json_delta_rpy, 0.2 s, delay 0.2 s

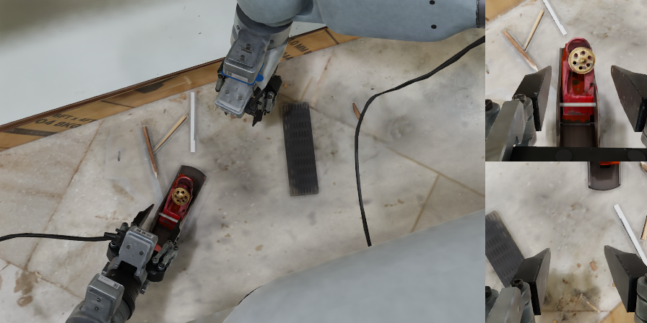R 347 -22 136, -28 23 -93, 66 75 -1, 45. L 236 140 105, 58 -52 -63, -67 -74 0, 47. Camera 115 49 1191, 15 -5 -99, -30 -95 0

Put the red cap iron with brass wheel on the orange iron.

{"right": {"grip": 0.45}, "left": {"position": {"x": 0.1, "y": 0.4, "z": -0.6}}}
